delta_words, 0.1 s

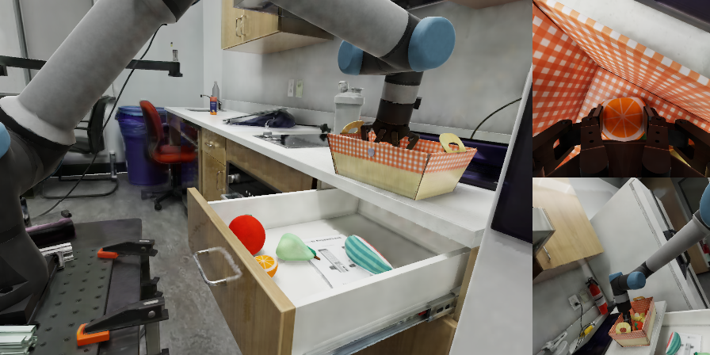R 302 151 733, 0 98 20, 86 11 -49, 40. Camera 388, 1 27 96, 100 -5 0

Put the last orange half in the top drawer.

R left 5 up 42 near 15 tipaway 0 close 40
